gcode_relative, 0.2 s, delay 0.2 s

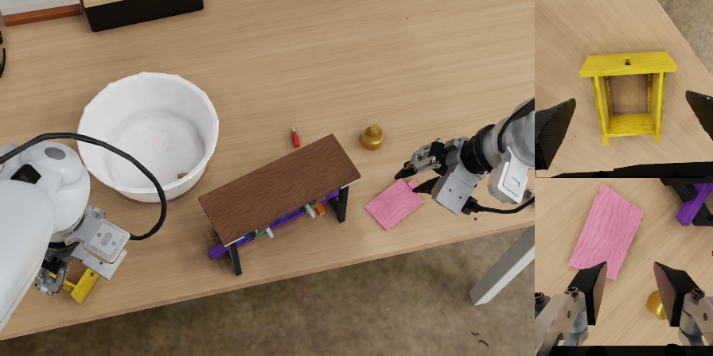R 581 -254 62, 27 42 -87, 53 69 49, 40. L 574 276 70, 11 12 -99, -76 65 -1, 92. Camera 181 80 1010, 44 -11 -89, -24 -97 0

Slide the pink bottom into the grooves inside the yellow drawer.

T1 G91 G1 X3.1 Y-10.4 Z-1.4 A-4.6 B8.0 C-8.5 S40.2
T2 G91 G1 X-0.7 Y1.2 Z-0.3 A0.0 B0.0 C0.0 S93.1
